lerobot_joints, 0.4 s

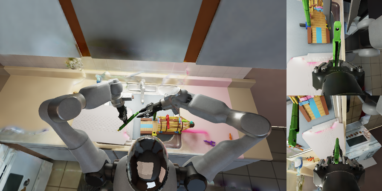R joints -110 -51 78 115 -66 24 33, 346 59 275, -10 77 -63, -94 14 32, 37. L joints 95 69 -46 -108 -86 19 63, 324 141 188, -27 -21 -94, -96 1 28, 19. Camera -95 11 1228, 52 3 -85, 6 -100 1
{"right_j1.pos": -110.1, "right_j2.pos": -50.8, "right_j3.pos": 78.5, "right_j4.pos": 114.8, "right_j5.pos": -66.0, "right_j6.pos": 24.4, "right_j7.pos": 33.0, "right_grip.pos": 37, "left_j1.pos": 95.2, "left_j2.pos": 68.5, "left_j3.pos": -46.3, "left_j4.pos": -107.8, "left_j5.pos": -85.6, "left_j6.pos": 18.5, "left_j7.pos": 63.5, "left_grip.pos": 19}

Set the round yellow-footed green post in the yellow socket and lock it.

{"right_j1.pos": -113.1, "right_j2.pos": -54.6, "right_j3.pos": 79.4, "right_j4.pos": 110.6, "right_j5.pos": -71.7, "right_j6.pos": 22.3, "right_j7.pos": 39.2, "right_grip.pos": 37, "left_j1.pos": 95.2, "left_j2.pos": 68.5, "left_j3.pos": -46.3, "left_j4.pos": -107.8, "left_j5.pos": -85.6, "left_j6.pos": 18.5, "left_j7.pos": 63.5, "left_grip.pos": 0}
